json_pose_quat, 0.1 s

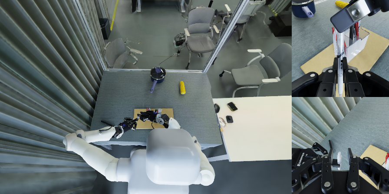R 389 120 236, 34 82 -46, 67 -55 -50, 37. L 358 151 186, 61 -61 -50, -71 -71 0, 10. Camera 2 47 1259, 47 3 -88, 3 -100 -2
{"right": {"position": [0.389, 0.120, 0.236], "rotation": [0.403, -0.818, -0.248, -0.328], "gripper": 0.037}, "left": {"position": [0.358, 0.151, 0.186], "rotation": [0.193, 0.801, -0.330, 0.462], "gripper": 0.010}}

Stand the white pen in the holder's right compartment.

{"right": {"rotation": [0.402, -0.818, -0.247, -0.328], "gripper": 0.038}, "left": {"position": [0.361, 0.147, 0.193], "rotation": [0.193, 0.800, -0.330, 0.462], "gripper": 0.000}}
